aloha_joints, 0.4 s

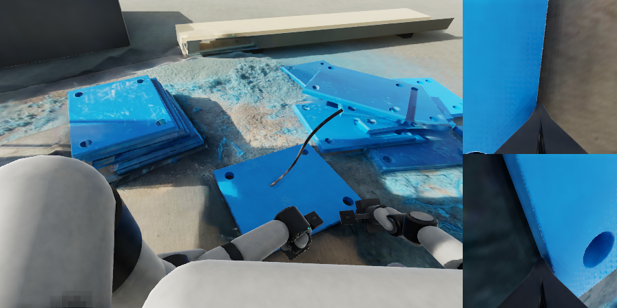R joints 2 46 -12 -76 -52 -12 -30, 477 -391 17, 45 5 -89, 88 12 45, 0. L joints 1 -1 -56 -82 -10 67 -7, 359 -129 28, 17 -22 -96, -86 -52 -3, 0. Torso joints 16. Base. Camera 61 60 739, 69 0 -72, 3 -100 3
[0.019, -0.024, -0.977, -1.438, -0.170, 1.170, -0.118, 0.00, 0.029, 0.800, -0.201, -1.320, -0.905, -0.216, -0.524, 0.00, 0.016, 0.000, 0.000, 0.000]

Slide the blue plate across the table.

[0.022, -0.025, -0.979, -1.437, -0.169, 1.172, -0.118, 0.00, 0.028, 0.799, -0.201, -1.312, -0.906, -0.217, -0.524, 0.00, 0.016, 0.014, 0.011, -0.006]
